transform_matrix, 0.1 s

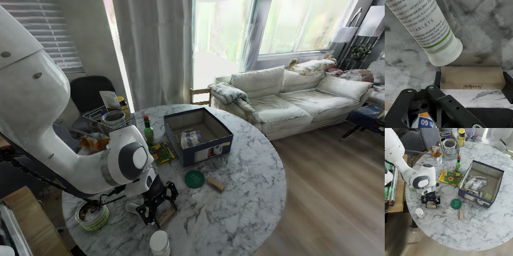R 393 -302 13, -5 -47 -88, 99 -12 0, 74. Camera 229 -515 583, 67 46 -59, 58 -82 2
matrix: 0.105 0.993 -0.054 0.393 0.877 -0.118 -0.466 -0.302 -0.469 0.001 -0.883 0.013; gripper: 0.074

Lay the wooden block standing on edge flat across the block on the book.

matrix: 0.102 0.994 -0.045 0.392 0.901 -0.111 -0.420 -0.301 -0.422 0.002 -0.907 0.040; gripper: 0.060
